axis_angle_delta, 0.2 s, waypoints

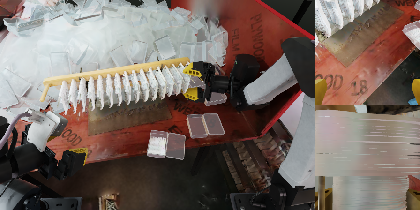R 360 -103 132, 18 98 -4, -17 -1 -98, 70. L 142 221 131, 67 -47 -58, -58 -82 0, 93. Camera -90 6 554, 64 -2 -77, -3 -100 1

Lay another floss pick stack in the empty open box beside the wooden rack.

right position: -4.0 -0.9 0.0; rotation: 0.51 0.13 -0.85 0.2; gripper: 6.4
left position: 0.0 0.1 0.0; rotation: -0.04 0.98 -0.21 0.2; gripper: 9.4
